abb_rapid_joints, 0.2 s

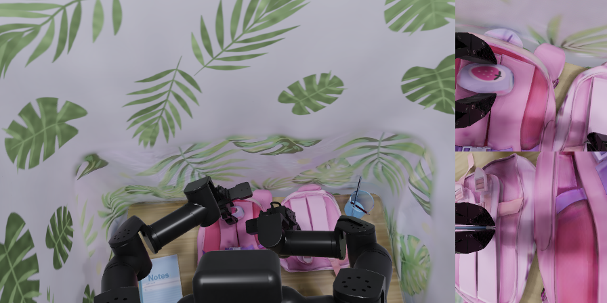R joints -45 -31 96 -92 48 78 83, 340 -259 66, -1 -44 -90, 100 -2 0, 5. L joints -48 14 -75 -75 8 54 -38, 439 -24 70, 7 -31 -95, -99 -16 -2, 48. Camera -46 22 1474, 47 -3 -88, -8 -100 -1
T_ROB_R: MoveAbsJ [-45.1,-30.9,96.3,-92.1,47.7,78.3,83.4], vmax, fine, tool0;
T_ROB_R: g_MoveTo 5.2;
T_ROB_L: MoveAbsJ [-47.8,14.0,-74.7,-75.1,7.6,54.0,-38.3], vmax, fine, tool0;
T_ROB_L: g_MoveTo 48.4;

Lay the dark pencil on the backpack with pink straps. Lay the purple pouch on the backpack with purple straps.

T_ROB_R: MoveAbsJ [-44.1,-30.8,95.2,-91.4,48.6,77.6,83.7], vmax, fine, tool0;
T_ROB_R: g_MoveTo 0.0;
T_ROB_L: MoveAbsJ [-47.9,14.0,-74.7,-75.0,7.6,53.9,-38.3], vmax, fine, tool0;
T_ROB_L: g_MoveTo 37.6;
